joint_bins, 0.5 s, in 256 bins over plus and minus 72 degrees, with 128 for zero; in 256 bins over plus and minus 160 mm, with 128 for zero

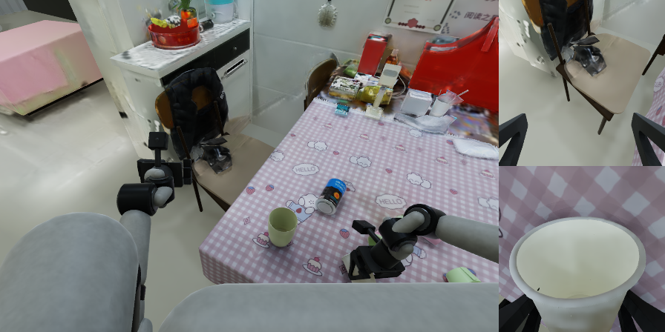R joints -13 62 -45 -102 83 54 15, 307 -236 32, -10 26 -96, 14 -95 -27, 59. L joints 18 18 11 -128 13 47 -4, 557 280 194, 87 1 -50, 0 -100 -1, 89. Torso joints 720. Base. Camera 62 58 698, 70 0 -72, 0 -100 0

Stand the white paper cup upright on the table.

127 144 126 109 135 114 132 164 128 128 128 128 128 128 128 253 128 128 128 128
